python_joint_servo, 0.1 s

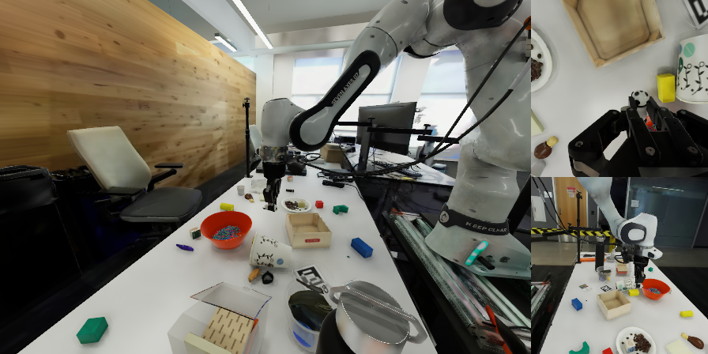R joints -11 20 17 -122 -10 142 16, 574 56 125, 0 -1 -100, 5 100 -1, 23. Camera 443 584 428, 27 -90 -34, -96 -29 2
arm.servo_j([-0.196, 0.345, 0.297, -2.124, -0.174, 2.471, 0.285])
arm.gripper.move(0.023)

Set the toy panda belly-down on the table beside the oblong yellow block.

arm.servo_j([-0.208, 0.395, 0.296, -2.063, -0.178, 2.455, 0.227])
arm.gripper.move(0.000)
